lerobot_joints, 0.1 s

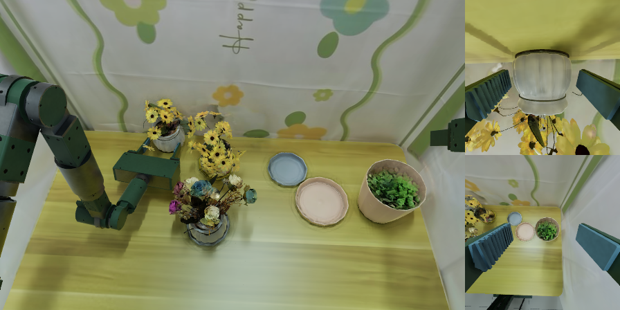R joints 92 113 -97 -109 36 -44 158, 386 -363 403, 56 2 -83, 4 -100 0, 86. L joints -26 99 88 -121 -1 76 -2, 593 215 36, 93 -12 -34, 13 99 0, 86. Camera 64 -17 818, 55 3 -84, 6 -100 0
{"right_j1.pos": 91.6, "right_j2.pos": 112.8, "right_j3.pos": -97.0, "right_j4.pos": -109.4, "right_j5.pos": 35.7, "right_j6.pos": -44.2, "right_j7.pos": 157.6, "right_grip.pos": 100, "left_j1.pos": -25.8, "left_j2.pos": 99.2, "left_j3.pos": 88.0, "left_j4.pos": -121.1, "left_j5.pos": -0.8, "left_j6.pos": 75.8, "left_j7.pos": -2.4, "left_grip.pos": 100}

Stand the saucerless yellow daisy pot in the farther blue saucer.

{"right_j1.pos": 91.6, "right_j2.pos": 112.8, "right_j3.pos": -97.0, "right_j4.pos": -109.4, "right_j5.pos": 35.7, "right_j6.pos": -44.2, "right_j7.pos": 157.6, "right_grip.pos": 100, "left_j1.pos": -25.8, "left_j2.pos": 98.9, "left_j3.pos": 88.0, "left_j4.pos": -118.7, "left_j5.pos": -0.3, "left_j6.pos": 73.1, "left_j7.pos": -2.5, "left_grip.pos": 100}
